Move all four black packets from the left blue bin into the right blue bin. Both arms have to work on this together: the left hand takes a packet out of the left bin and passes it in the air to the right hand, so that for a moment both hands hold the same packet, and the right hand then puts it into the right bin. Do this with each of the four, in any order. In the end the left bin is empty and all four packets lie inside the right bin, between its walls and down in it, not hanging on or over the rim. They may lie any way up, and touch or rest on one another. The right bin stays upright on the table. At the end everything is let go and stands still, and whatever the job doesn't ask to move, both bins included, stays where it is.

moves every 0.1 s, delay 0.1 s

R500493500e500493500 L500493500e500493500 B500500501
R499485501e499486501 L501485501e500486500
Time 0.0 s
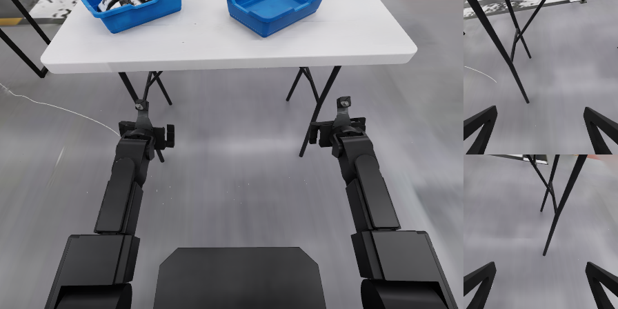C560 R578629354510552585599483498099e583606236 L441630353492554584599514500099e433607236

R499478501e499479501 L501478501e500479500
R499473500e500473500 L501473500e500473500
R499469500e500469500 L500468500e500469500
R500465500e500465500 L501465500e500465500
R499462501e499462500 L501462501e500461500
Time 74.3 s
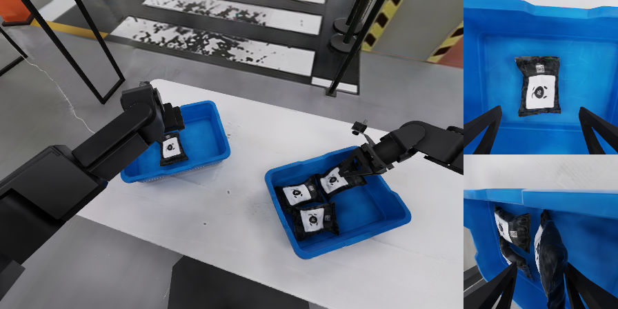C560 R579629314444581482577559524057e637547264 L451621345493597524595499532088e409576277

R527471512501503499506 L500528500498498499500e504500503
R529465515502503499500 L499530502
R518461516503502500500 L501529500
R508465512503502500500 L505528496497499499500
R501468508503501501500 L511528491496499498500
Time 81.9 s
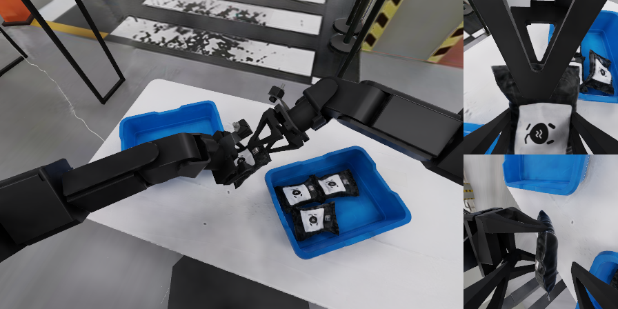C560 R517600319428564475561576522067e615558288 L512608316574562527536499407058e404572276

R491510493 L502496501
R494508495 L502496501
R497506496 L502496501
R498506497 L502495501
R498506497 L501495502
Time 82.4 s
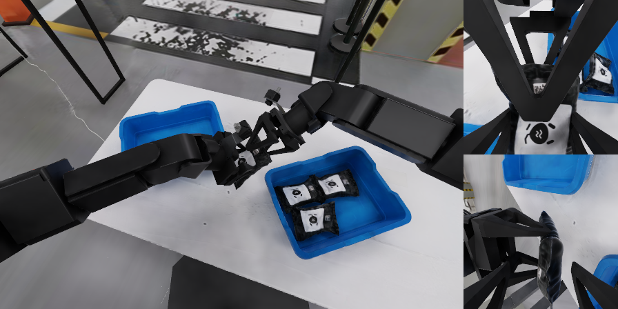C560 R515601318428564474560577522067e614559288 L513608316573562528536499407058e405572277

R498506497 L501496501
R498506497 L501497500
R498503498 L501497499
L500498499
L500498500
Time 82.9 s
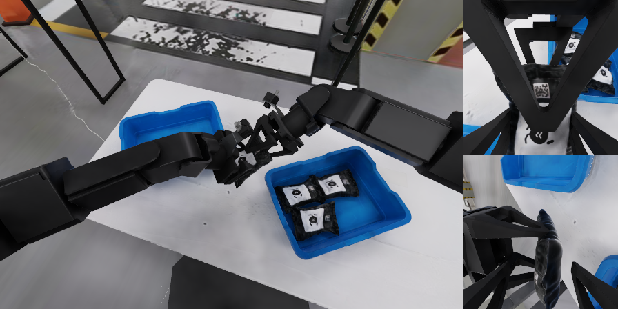C560 R514602317428564473560577522067e614560287 L513608316574562528535500406058e405572277

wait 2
R500502500500500500494
R501505500500500500494
R501504501499501500489
R502503502499501500489
R501501502500501500489
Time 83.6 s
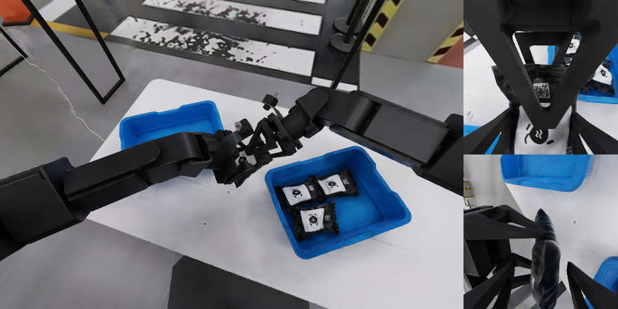C560 R514603316428564473560577523055e613561287 L513607316574562528535500406058e405572277

R501501502499501500489
R501500501499500500489
R501500502500501500489
R501499501500500500489
R501499500500500500489
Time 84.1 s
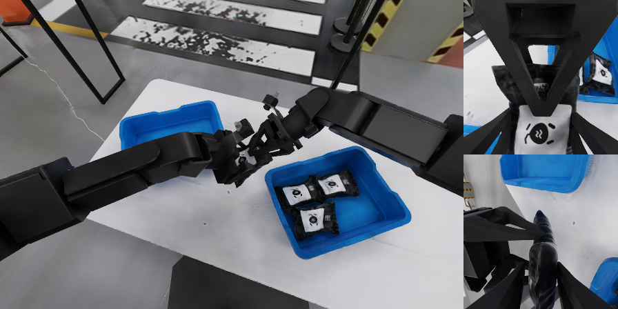C560 R514604317428564474560577522032e613561287 L513607316574562528535500406058e405572277

R500498500500500500489
R500497499500499500489
R499497500500500500489
R499497500500500500489
R500497501501500500489
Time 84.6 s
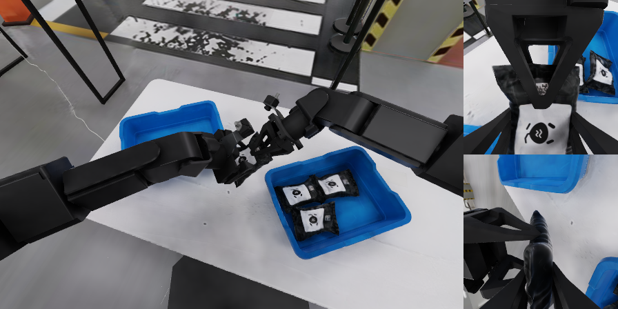C560 R515605317428564474561577521021e613561287 L513607316573562528535500406058e405572277

R500497501501500500490
R500497500500499500490
R500497499500499500494
R500499499500500500491
R500499499500500500494
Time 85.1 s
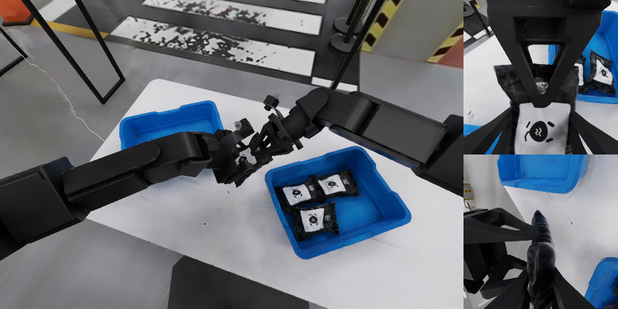C560 R515605317428564474561577521018e613561287 L513607316573562528536500407058e405572277

R500498499500500500494
R500498500500500500494
R500498499500500500504
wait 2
R499498500
R499498500 L500499500500500500535
L500499500500500500535
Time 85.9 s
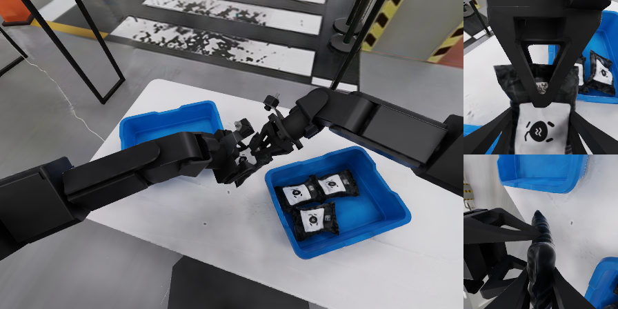C560 R515605317428564474561576521018e613561287 L513607316573562528536500407061e405572277

L500499500500500500528
L500499500500500500508
hold
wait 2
R515500505 L497497499
R530500508 L494494498
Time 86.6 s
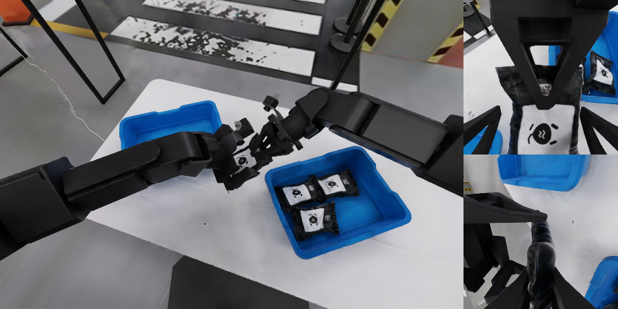C560 R514604316428564473560577522018e614560287 L513607316573562528536501407090e404572277

R542502512500502498500 L493492497
R534503514500504497500 L492493498
R530502505500504497500 L490494499
R532501495500502497500 L490493499
R540500492501502496500 L489491498
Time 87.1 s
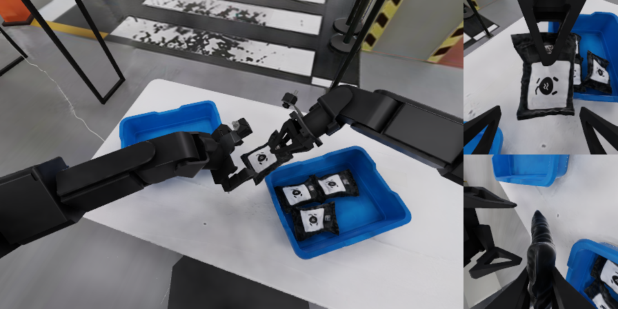C560 R528605318429566474562575523018e621556282 L512605315574561528535501406090e403571277

R529500492500501497500 L490493499
R524500489500500497500e514495481 L491493499
R526499487502500497500e516494478 L491492498
R535500484502501496500 L488491498
R530500490501502496500 L490493499
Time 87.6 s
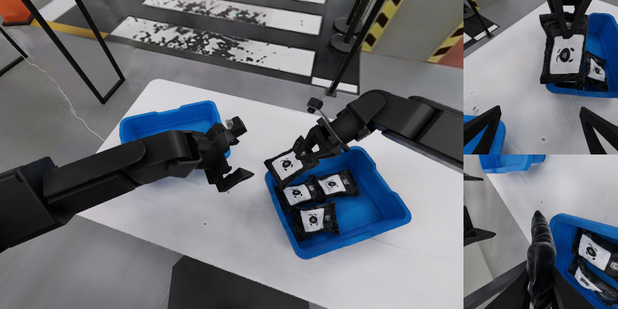C560 R543606314433570476566571523018e630551273 L509603314574561528535501406090e400569275

R526499492501501497500 L491493500
R527499488501500497500 L491492499
R536501485501501495500 L489491498
R530501490501501496500 L490494499
R526501490501501497500 L491493499
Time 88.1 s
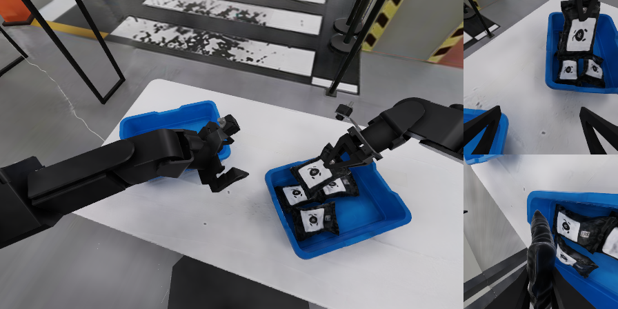C560 R559606309437575479571566523018e638544264 L506601313574562528535501406090e397567274

R528501488502501496500 L490492498
R538502485501501494500 L488491498
R530500490501501496500 L490493499
R524507491501501497500 L492493499
R527514489501501497500 L491492498
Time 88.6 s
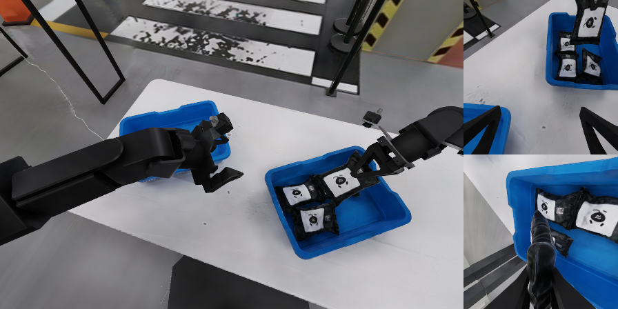C560 R572607304441578481574562525018e643536256 L503598312574561528535501406090e394565272

R534519486500502495500 L489491498
R533515491499504494500 L490493499
R524519491499503496500 L490492498
R518524490e500506493 L488490497
R516522489497502497500e500507494 L489491498
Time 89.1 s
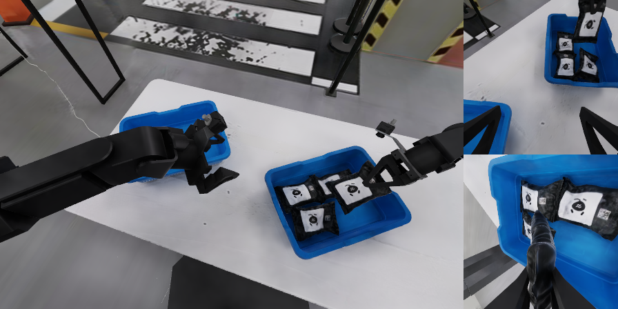C560 R581613300443581484576559527018e645533251 L500596311574561528535500406090e392563271

R513519496498503497500 L489491498
R508516500 L490491498
R507517500 L489491499
R506513497 L492494500
R506511497 L494493499
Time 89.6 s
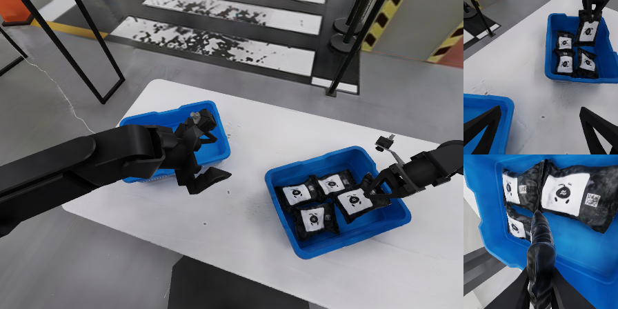C560 R585621297445582484578558525018e645536250 L496594309574562528535500406090e388559269

R505511498 L493493499
R504513496 L492493500
R503513496 L493494500
R504513495 L494493500
R505514495 L494493500
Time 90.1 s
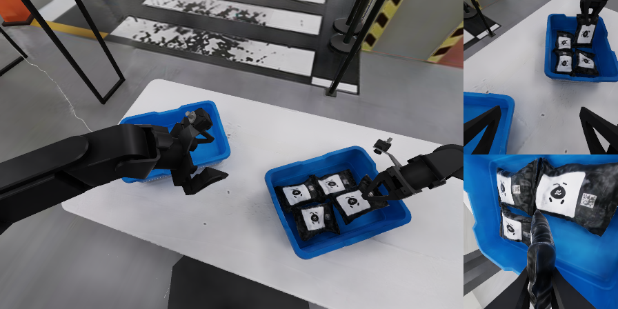C560 R585624297444582485578558526018e644538251 L495592309574562528535500406090e387558268

R505514494 L493493500
R505511494 L495494501
R505510494498501498500 L496495501
R506509495498501498500 L497496501
R506509495498501498500 L497496502
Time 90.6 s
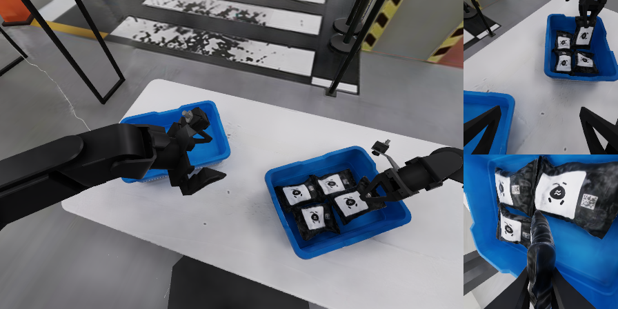C560 R585625297444581485577558526018e644539251 L494591308574562528535500406090e386557267

R506509495498501498500 L497496501
R506509495498501498500 L496496501
R506507495498501498500 L497496501
R504504496 L498497502
R503502497 L500497501
